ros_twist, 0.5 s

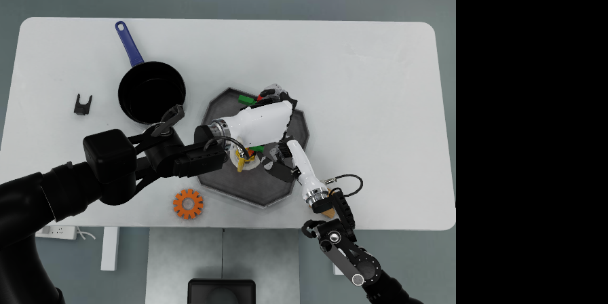R 415 -75 93, 31 95 6, 95 -31 -4, 14, tips -54 120 196, -56 172 188, -64 128 153, -84 130 144, -104 131 134. L 452 -77 256, 48 -9 -87, -16 -99 1, 17, tips 38 130 191, 45 178 196, 56 131 159, 76 135 150, 96 137 141. Camera 181 -6 993, 24 0 -97, 2 -100 0

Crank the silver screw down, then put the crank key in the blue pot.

right_twist: {linear: {x: 0.000, y: 0.000, z: 0.000}, angular: {x: 0.00, y: 0.00, z: 0.00}}
right_gripper: {position: 0.000}
right_thumb: {thumb_x: 0.000, thumb_y: 0.000, thumb_z: 0.000}
right_index: {index_x: 0.000, index_y: 0.000, index_z: 0.000}
right_middle: {middle_x: 0.000, middle_y: 0.000, middle_z: 0.000}
right_ring: {ring_x: 0.000, ring_y: 0.000, ring_z: 0.000}
right_little: {little_x: 0.000, little_y: 0.000, little_z: 0.000}
left_twist: {linear: {x: -0.055, y: -0.016, z: -0.002}, angular: {x: 0.00, y: 0.00, z: 0.00}}
left_gripper: {position: 0.000}
left_thumb: {thumb_x: 0.000, thumb_y: 0.000, thumb_z: 0.000}
left_index: {index_x: 0.000, index_y: 0.000, index_z: 0.000}
left_middle: {middle_x: 0.000, middle_y: 0.000, middle_z: 0.000}
left_ring: {ring_x: 0.000, ring_y: 0.000, ring_z: 0.000}
left_little: {little_x: 0.000, little_y: 0.000, little_z: 0.000}
